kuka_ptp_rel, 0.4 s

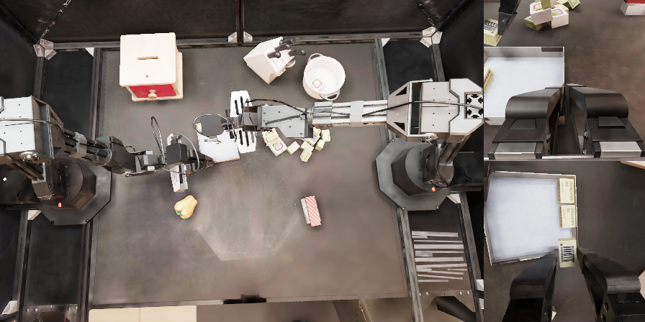R joints -11 22 6 -18 37 -9, 146 34 64, 25 37 -89, 94 11 31, 19. L joints 10 14 66 4 -53 1, 54 95 28, 10 -90 -43, -99 -11 1, 1. Camera -146 15 917, 22 -1 -98, -4 -100 0

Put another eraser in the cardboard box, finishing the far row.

R: PTP_REL {A1 -0.16, A2 1.01, A3 -0.76, A4 -0.36, A5 -0.51, A6 -0.28}
R: GRIP(5.1)
L: GRIP(0.0)
